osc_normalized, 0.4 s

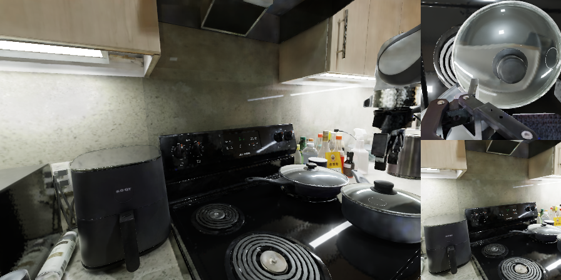R 352 -266 189, 0 0 -100, 10 99 0, 88. Camera 253 411 365, 81 -56 -15, -58 -82 -5

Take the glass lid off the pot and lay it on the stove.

[0.000, 0.006, -0.117, 0.000, 0.000, 0.000, -1.00]
